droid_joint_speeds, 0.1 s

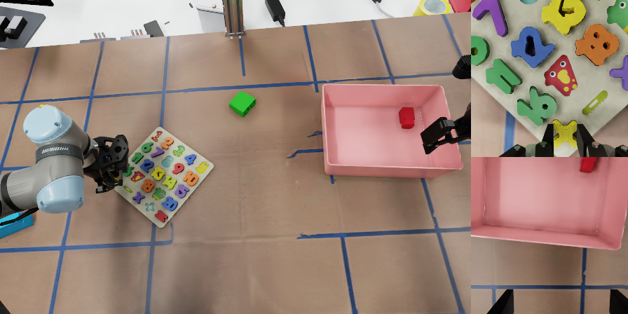R joints 67 -101 114 -104 -90 -23, 427 -410 251, 0 0 -100, 0 -100 0, 87. L joints -76 -108 -124 -37 90 -262, 492 357 20, 1 0 -100, -99 -10 -1, 24. Camera 186 -21 808, 41 4 -91, -4 -100 -6

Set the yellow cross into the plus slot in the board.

[0.00, 0.00, 0.00, 0.00, 0.00, 0.00, 0.00, 0.00, 0.00, 0.00, 0.01, -0.01, 0.00, 0.96]
